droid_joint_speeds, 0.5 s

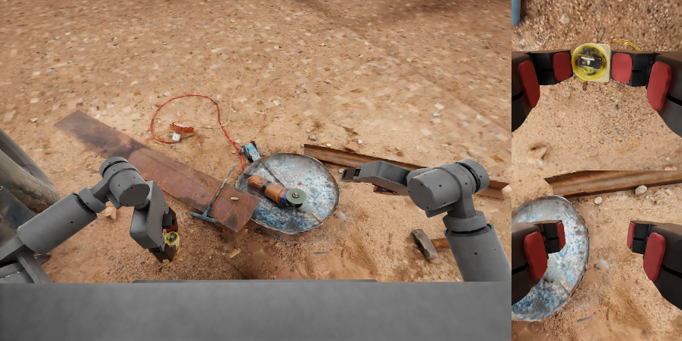R joints 115 -91 69 97 -4 -91 -141, 634 -391 206, 53 0 -85, -29 -94 -18, 106. L joints -108 -81 137 -89 -20 95 37, 466 314 52, -2 -2 -100, -100 -7 3, 25. Torso joints 25. Base. Camera 139 0 951, 59 0 -80, 0 -100 0

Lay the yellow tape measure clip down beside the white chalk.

[0.00, 0.00, 0.00, 0.00, 0.00, 0.00, 0.00, 0.00, -0.05, 0.01, -0.01, -0.15, -0.05, 0.16, -0.04, 0.85, 0.000, 0.000, 0.000, 0.000]
